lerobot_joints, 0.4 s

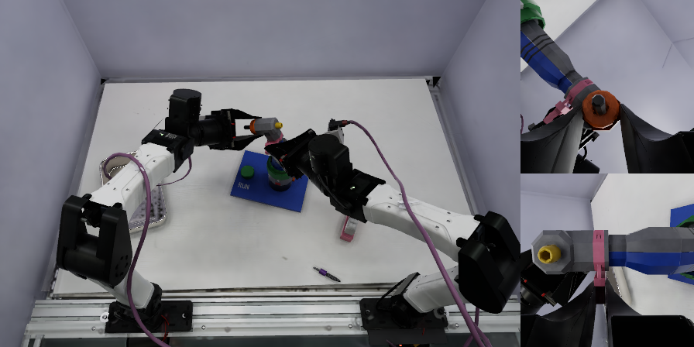R joints 44 81 54 8 14 76, 335 4 230, 82 46 -33, -12 -42 -90, 10. L joints -19 91 68 -10 35 -112, 384 49 249, 47 -77 -44, 76 8 65, 38. Camera -155 47 969, 50 -1 -87, -1 -100 1
{"right_j1.pos": 43.6, "right_j2.pos": 80.7, "right_j3.pos": 53.5, "right_j4.pos": 8.3, "right_j5.pos": 14.1, "right_j6.pos": 76.2, "right_grip.pos": 11, "left_j1.pos": -18.8, "left_j2.pos": 90.7, "left_j3.pos": 68.0, "left_j4.pos": -10.0, "left_j5.pos": 34.7, "left_j6.pos": -112.1, "left_grip.pos": 44}

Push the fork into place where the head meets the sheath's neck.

{"right_j1.pos": 43.0, "right_j2.pos": 81.5, "right_j3.pos": 54.0, "right_j4.pos": 8.6, "right_j5.pos": 13.3, "right_j6.pos": 75.8, "right_grip.pos": 0, "left_j1.pos": -18.9, "left_j2.pos": 90.8, "left_j3.pos": 68.0, "left_j4.pos": -10.5, "left_j5.pos": 34.6, "left_j6.pos": -111.8, "left_grip.pos": 0}
